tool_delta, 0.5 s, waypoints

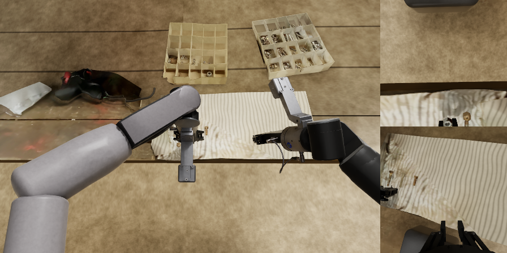R 181 747 347, -28 87 40, 95 20 24, 20. L -19 835 377, 2 99 14, -100 2 1, 14. Camera 858, -2 89 46, 100 2 0

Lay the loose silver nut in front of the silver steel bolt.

R500500500500500500499 L499490502500500500493
